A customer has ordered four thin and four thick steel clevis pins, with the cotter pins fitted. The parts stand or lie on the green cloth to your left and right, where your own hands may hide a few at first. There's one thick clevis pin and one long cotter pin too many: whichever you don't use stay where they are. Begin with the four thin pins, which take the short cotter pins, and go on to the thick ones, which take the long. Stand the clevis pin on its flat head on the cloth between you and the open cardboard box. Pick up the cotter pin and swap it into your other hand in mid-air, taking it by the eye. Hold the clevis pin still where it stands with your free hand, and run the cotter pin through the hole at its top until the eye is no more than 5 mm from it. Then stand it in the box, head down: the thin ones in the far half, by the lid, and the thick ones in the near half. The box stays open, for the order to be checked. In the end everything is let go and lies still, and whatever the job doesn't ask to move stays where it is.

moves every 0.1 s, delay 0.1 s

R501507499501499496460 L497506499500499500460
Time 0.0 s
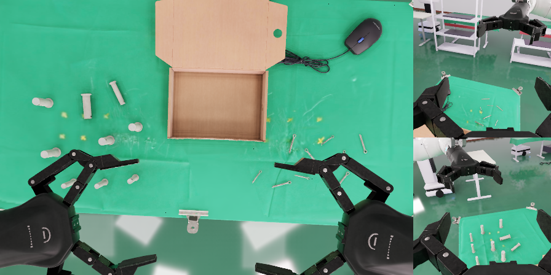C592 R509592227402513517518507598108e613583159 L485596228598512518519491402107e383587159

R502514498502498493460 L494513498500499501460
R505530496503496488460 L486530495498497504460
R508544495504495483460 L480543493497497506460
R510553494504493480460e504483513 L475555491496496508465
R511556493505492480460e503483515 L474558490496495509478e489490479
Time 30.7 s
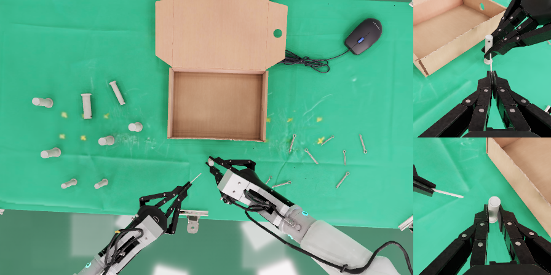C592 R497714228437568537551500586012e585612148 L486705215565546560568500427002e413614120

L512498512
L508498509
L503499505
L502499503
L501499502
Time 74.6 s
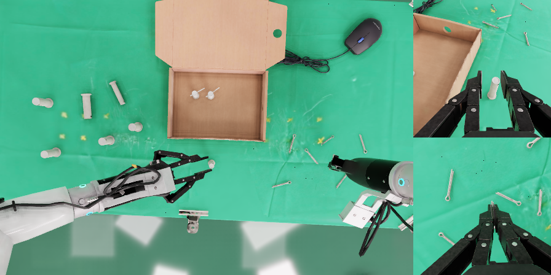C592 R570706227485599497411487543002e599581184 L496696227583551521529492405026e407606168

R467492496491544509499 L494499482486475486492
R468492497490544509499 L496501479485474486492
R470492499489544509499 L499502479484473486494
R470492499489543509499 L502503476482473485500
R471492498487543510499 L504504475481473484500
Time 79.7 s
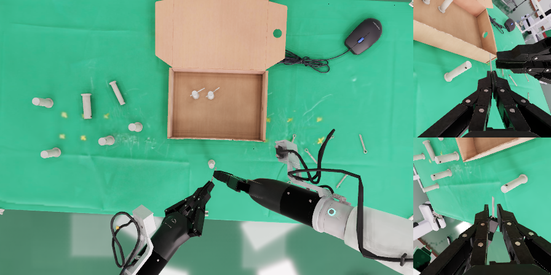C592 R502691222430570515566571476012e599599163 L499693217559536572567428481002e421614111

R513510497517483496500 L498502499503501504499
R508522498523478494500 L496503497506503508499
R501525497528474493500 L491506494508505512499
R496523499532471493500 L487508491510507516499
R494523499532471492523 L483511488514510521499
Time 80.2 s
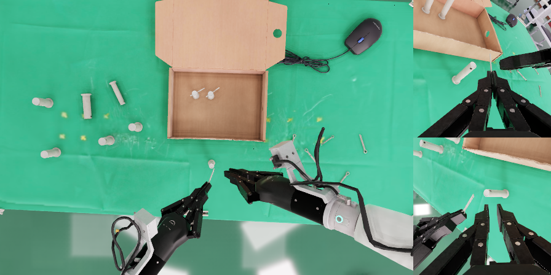C592 R508698222431570516570561537012e597601160 L497695216559537572575441469001e421614110

R493524499532471491523 L482512487517512525499
R490525500531472491515 L481514486515512524499e494495494
R487527502530473490500 L483514486513511523499e494495494
R478522505522482493500 L485514491510508518499
R472516507515489497500 L489513495507506513499
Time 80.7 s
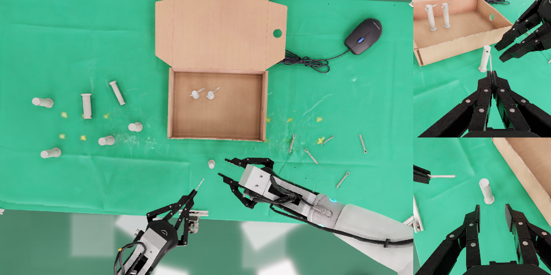C592 R505710224433571522541511591034e590607158 L488701210556543571581489442001e420612107

R477509505508495500500 L497510499503503507499
R484504502 L502507504502500504499
R492501501500501501482 L502503504
R497501500500500501482 L501501502
R499501499500500501471
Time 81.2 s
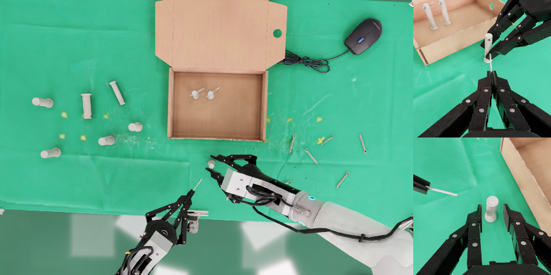C592 R498714226432569525534500594024e583611158 L487705210554545571579501439001e422613107

R498500499500501501481
R497499500500501500489
R498500499499500500489
R500501499500499500489
hold
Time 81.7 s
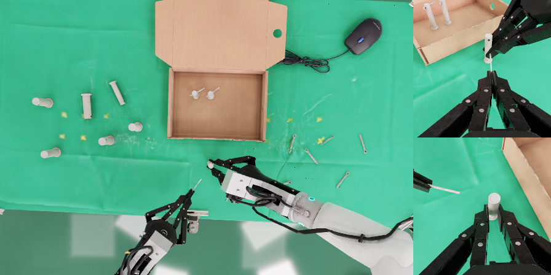C592 R498714226432569524534501594012e583611158 L487705210554545571579501439001e422613107

R498500501
hold
Le495499502
Le495499502
hold
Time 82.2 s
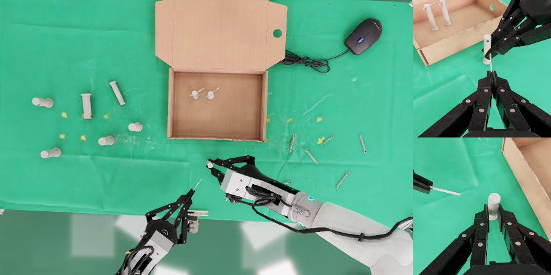C592 R497714226431568524534501594012e582611158 L487705210554545571579501439001e422613107

hold
hold
hold
hold
hold
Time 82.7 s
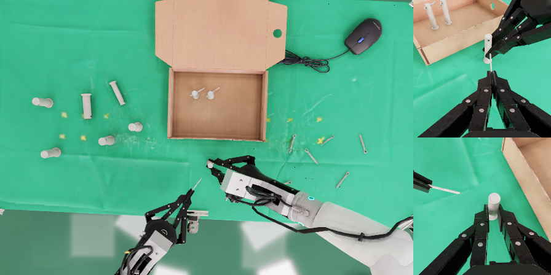C592 R497714226431568525534501594012e582612158 L487705210554545571579501439001e421613107

hold
L503499504499499500499
L506499508
L510498511500498499499
L512499513500497499499
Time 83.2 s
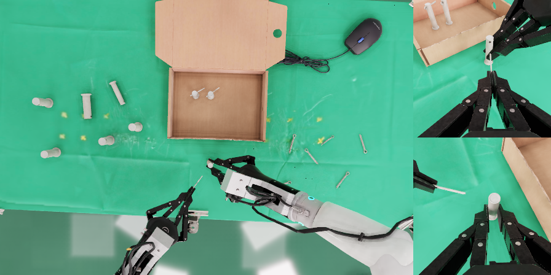C592 R497714226431568525534501594012e582611158 L488705212553546571580500440001e421613107

L511498511
L507497508
L504498504
L504498502
L503499501
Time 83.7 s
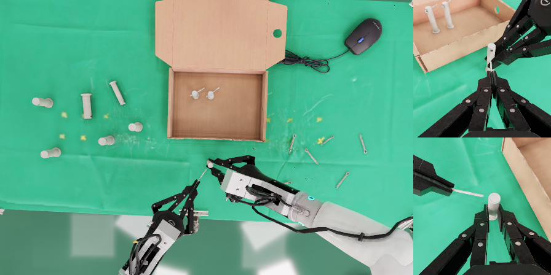C592 R497714226431568525534501594012e582611158 L490705216552546572582500442001e424615109

L503499500
L502499500
L502499500
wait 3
L501499501
L502499501
L501499501
L501500501
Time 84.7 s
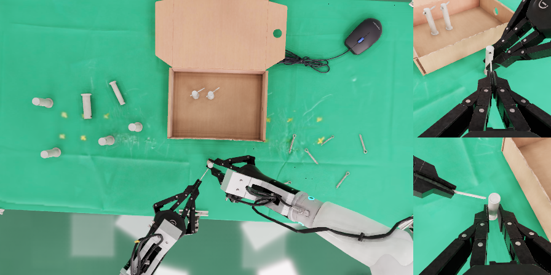C592 R497714226431568525534501594012e582611158 L491705216552545573581499442001e425615109

hold
L500500502
hold
L500500502
L501501501
L501500502
hold
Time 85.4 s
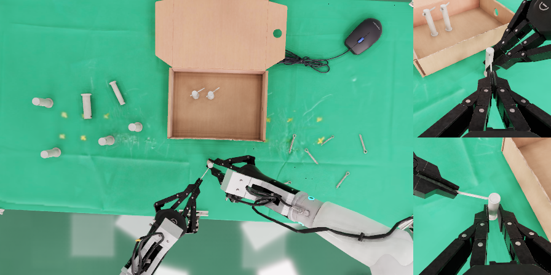C592 R497714226431568525534501594012e582611158 L492704217552545573581499442001e425615109

hold
Le495500503
Le495500503
hold
hold
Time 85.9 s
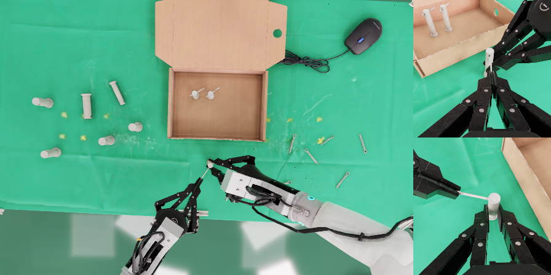C592 R497714226431568525534501594012e582611158 L492704217552545572582499442001e424615110

hold
L501500502
L502500503
L504500505
L505500507
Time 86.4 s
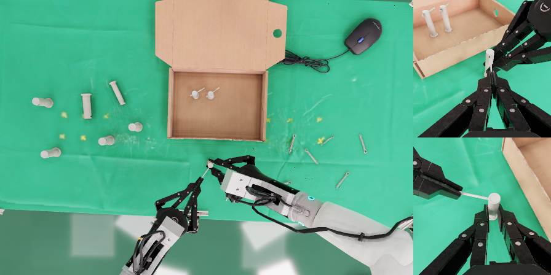C592 R497714226431568525534501594012e582611158 L493705218552545572581500442001e424615110

L506500509
L507500510
L507500509
L506500508
L505500506
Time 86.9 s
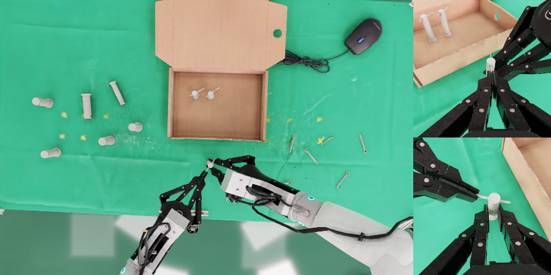C592 R497714226431568525534501594012e582611158 L495704222552545573581500442002e425617113

L504500505
L503500503
hold
hold
hold
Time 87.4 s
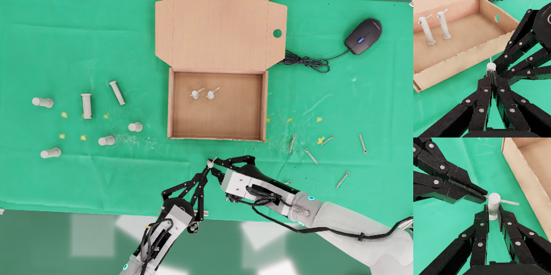C592 R497714226431568525534501594012e582611158 L496704224552545573581500442002e426617114

L501501500500500500514
L500501500500500500509
L500500500500500500506
hold
hold
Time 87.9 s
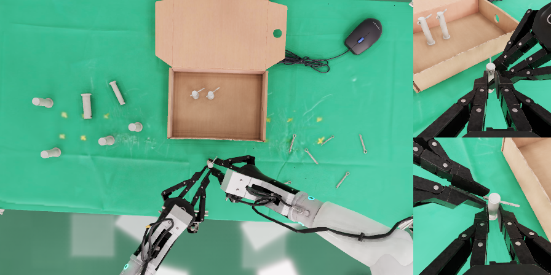C592 R497714226431568525534501594012e582611158 L497704224552545573581500442010e425617114

hold
L498500498
L497500497
L496499495
L495498493500502499500
R500493500500499501490 L490496487501507500500
R500486500500498502490 L484496482502512502500
R502472503499498505490 L477485489508517506500
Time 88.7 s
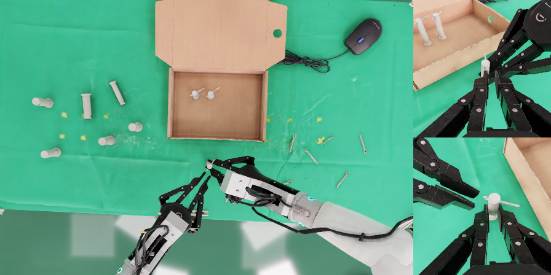C592 R497713225430568524533501594012e583611158 L495703219557544569577499437010e419615116

R504462506498499507490 L474475496513522509500
R507464522494507508490 L470472513517525514500
R510471534490513508490 L467473529520526519500
R512483549490518506490 L462480542522528525516
R513491559491521504490 L458488547523530529516
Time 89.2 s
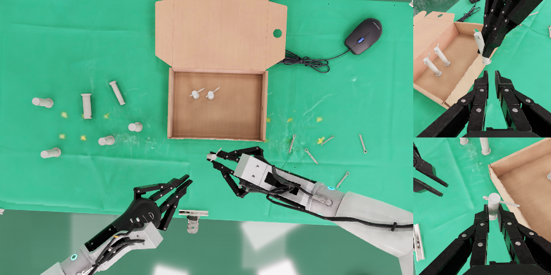C592 R499698234425561525543517589012e586607163 L485692221573544552542531415012e397606132

R511496563500516500490 L457492550522529530511
R509497562508509496490 L460493550519526529500
R508505555510505493490 L465492548516524528500
R506511550511503490490 L468490547514523528500
R502521532506503491490 L468489549512521529500
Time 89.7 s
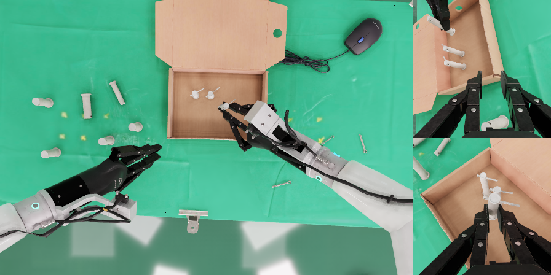C592 R505699264436563543561509578012e580607171 L467693237565569531475558423025e387591162

R498528517501503493490 L468488551510519530500
R496526505499502495490 L471487552509514530500
R494517502499502497490 L475487552508511530500
R496511501e493498507 L475490549510509531500
R499509500e494497508 L477493548511507532500
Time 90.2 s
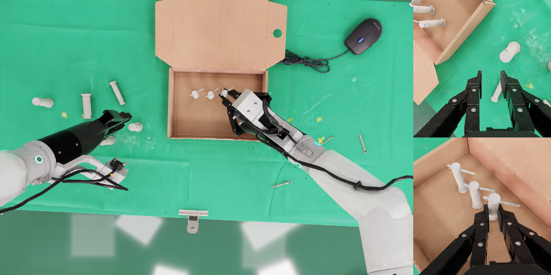C592 R506711270444568547565500576012e570608176 L447693256526593527431537438025e394577187

R501503502 L482504540512508530500
R498499503 L488514534513508528500
R497498502 L498525516511508523500
R499498501 L507531503509509519500
L509529496510509516500
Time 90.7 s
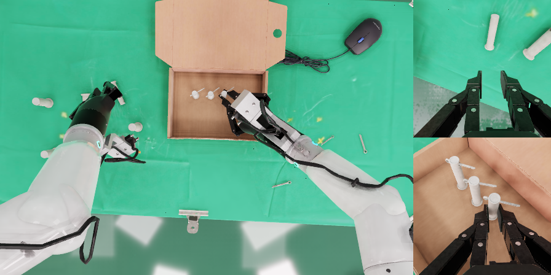C592 R506713270445569547565500576012e569607178 L435698273483587545414509450025e415583199

L509525494511508514500
L508517492505505507500
L507509493
L502500500
hold
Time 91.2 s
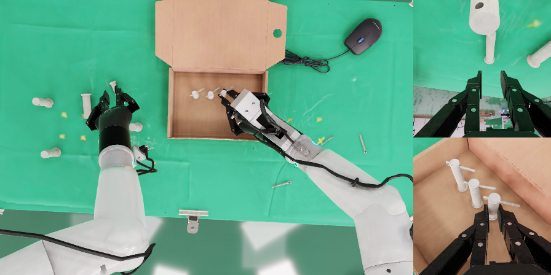C592 R505712270445568547565500576012e569607178 L437705272474579556409500458025e426595195

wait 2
R499501500 L500507501
R499503500 L500514501500501499500
R499503500 L501521499
R497500502 L500525498499501498500
R497500502 L501520497e508503500
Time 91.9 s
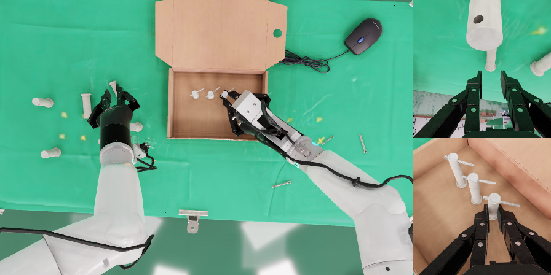C592 R506714270445569547565500576012e568607178 L437711273475579556409501459025e428597194

R498500501 L502513497500500500500e512500503
R498500501500500500524 L503507500501500502500
R498500500500500500524 L505505502501499502500
R498500500500500500520 L505505499500500501490
R500501500500500500506 L505504498499500500490
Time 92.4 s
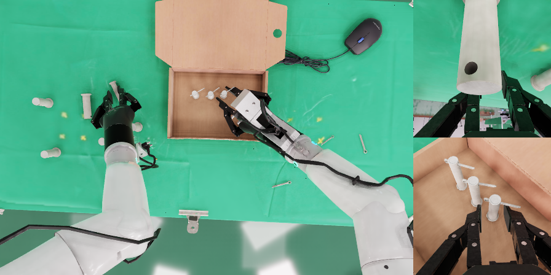C592 R505713270445568548566501575033e567607179 L436716273473578557409500458024e432599193

L502503498499500500477
L501501499500500500482
R499498502 L501501499500500500488
R499499501 L501501499500500500488
L501501499500500500488
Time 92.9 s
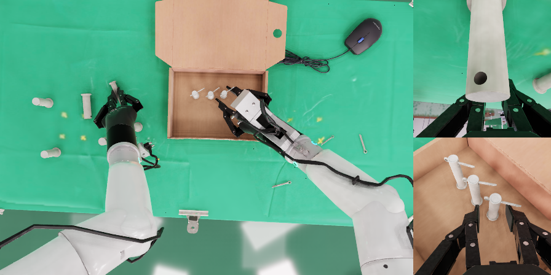C592 R506714270445568547566501575036e567607179 L437717273473578556409500457012e434599193

hold
Le499497503
Le499497503
hold
hold
hold
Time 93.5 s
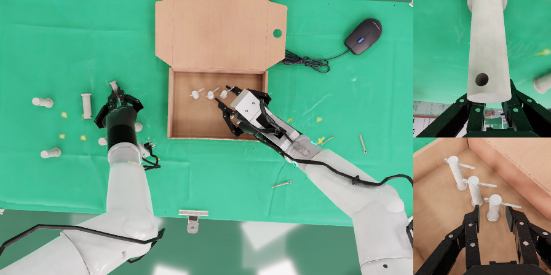C592 R505714270445568547566501575036e567607179 L437717273473578556409499458012e434598194

R504497496500499501500 L500497499497500497490
R508495493 L500493499495499495490
R514495490498498500500 L498488501495498493490
R517497486497496499500 L496484504495497492490
R521492486498492498500 L493478507496494490490
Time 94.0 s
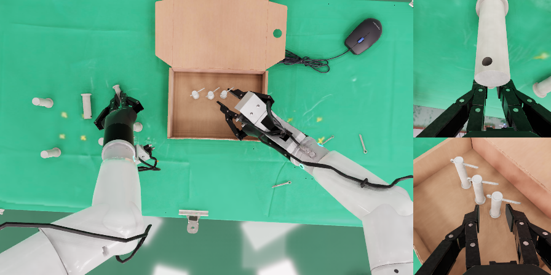C592 R507711267442568545564504577036e572606178 L439715270480585549410504457012e427593197

R523487486499489496500 L492474509497492489490
R530477485500484493500 L494473507497491488490
R535468482501480491500 L494472505497490487490
R547471485504477486500 L499473502497489484490
R555479484505474481500 L501474499497489482490
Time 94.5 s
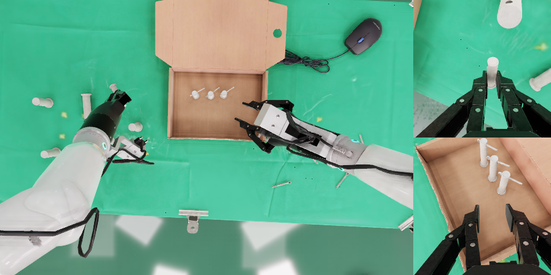C592 R518701258439574528540499592036e583597183 L441705270495591540419520444012e413582198

R563489481505471477474 L507478493497488479490
R567493481505468475474 L511482488497486476490
R569497479503469474483 L519489480498483470490e456506459
R567497479502470475500 L525496472499480464490
R565501479500472477500 L524505463500478464490
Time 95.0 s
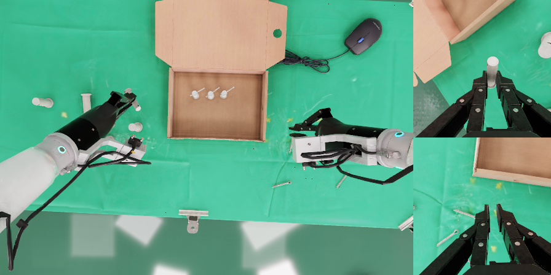C592 R549698246465593506482487597011e590582191 L455694265530586541452551428012e395579186

R563505479498475478500 L522509460501476466490
R543517486499479482500 L527509459501476469490
R523528492501482486500 L530510457500476469490
R507529495501487491500 L536511455496473468490
R501525495501492494500 L543510453493472467490
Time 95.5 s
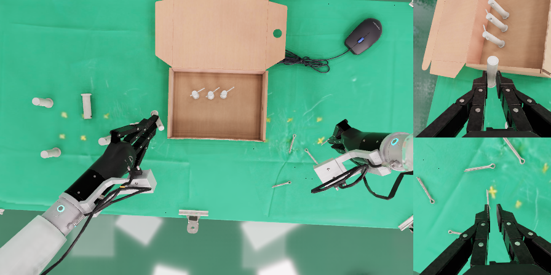C592 R572705240496600499444499583011e588579194 L469693252551556565523564427012e390595159

R499514498501497497500 L548508454489468465490
R500506497 L552508451487468465490
R502501499 L556510452485471470490
R502501499 L557513453483476475490
R502501499 L543521467482478481490
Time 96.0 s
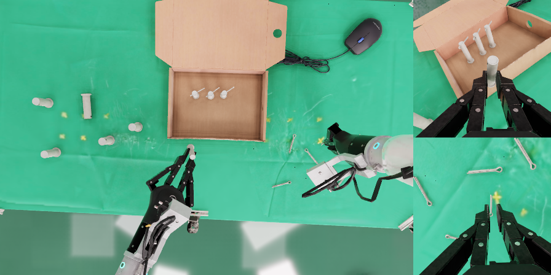C592 R572710239500600500440500580011e586582194 L489697233537544582584523450012e412616135

R502501499 L529529480482480487490
L516524492486484493490
L512518496490489497490
L508511500495494498490
L507506501
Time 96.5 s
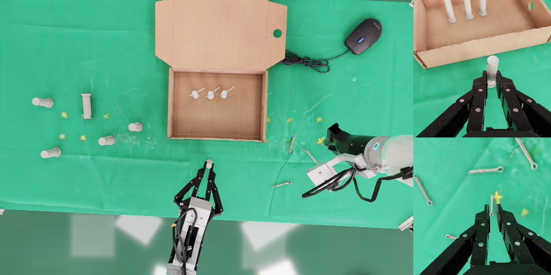C592 R572710239500600500440500580011e586582194 L497709226521559578596501474012e432622126

L504501503
L505497504
L505496503
L504497503
L504497503
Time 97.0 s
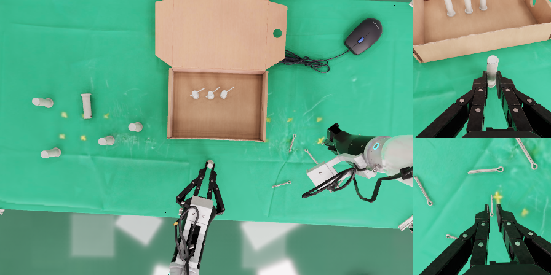C592 R572710239500600500440500580011e586582194 L498711226520560578597500475012e434622127

L504497503
L503498502
L502499501
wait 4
R501507502 L501501500
R502514503500502499500 L500502500
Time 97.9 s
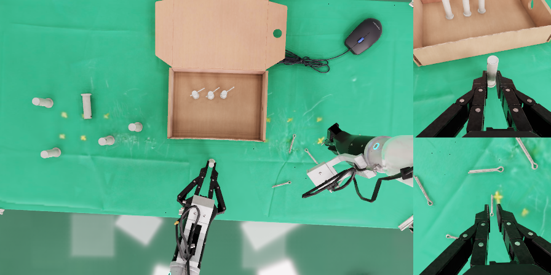C592 R573711239500600500440500580011e585582194 L499711226521559578597500474012e434622127

R497518501 L500502500
R493519501 L500502500
R494513500
R493507500 L501501500e499501509
R494503501 L500501500500500500515e498501511
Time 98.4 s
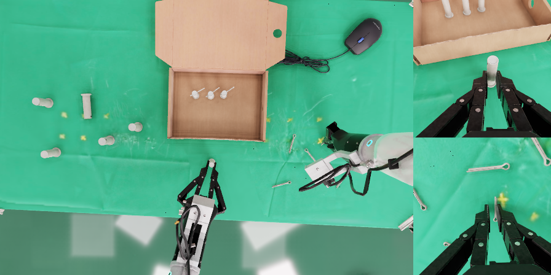C592 R574718239502600500441501581011e579585195 L499711226521559578597499474012e435622127

R495502500 L495501503500500501515
R495502500 L494501503500499501513
R496502500 L497501500
R496501500500500501489 L499501498
R496501500500500501490 L499501499
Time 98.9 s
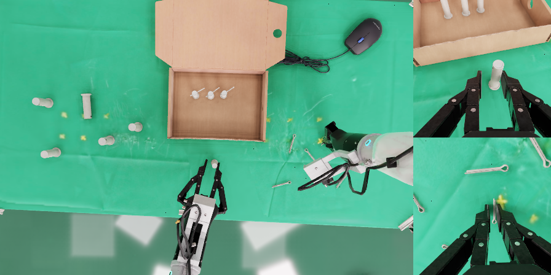C592 R574719240501600500441501581007e579586195 L499711227521559578597500474026e434623130

R497501499
R497501499
R497501499
R497501499
R497501499
R497501500
R497501499
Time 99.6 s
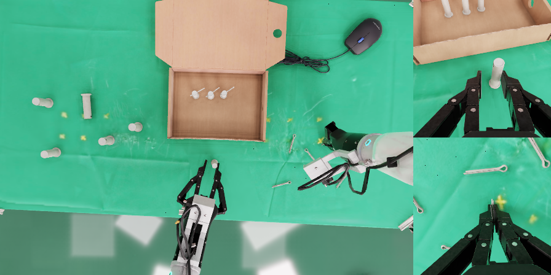C592 R574719240501600500441501581002e578586195 L499712226521559578597500474027e434623130

R497501499
R498501499
hold
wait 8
R499493499499501501499 L499498498501501499500
R499485499 L499495496502501499500
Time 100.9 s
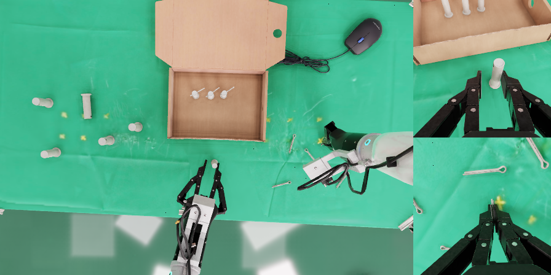C592 R573719239501600500441501581002e579586196 L499711226521559578597499474027e433622130

R490475500498511504499 L497489491503502496500
R483468501498519507499 L497484486504503492500
R471471500497526510499 L493484484503503488500
R466477498496531512499 L492484483501502485500
R464483496495534512499 L492484487498501481500
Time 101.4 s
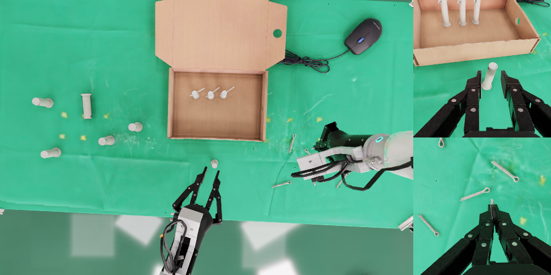C592 R562707237487599496470500595002e585582195 L499703222532550581595484473027e424620128

R465487494494535511499 L493485489495500477500
R468490492492536511499 L492486495493500477500
R470491492492537511499 L492486499493500478500
R472491494490537511499 L492486503493501482491
R472492492489538511499 L494487504494501485491
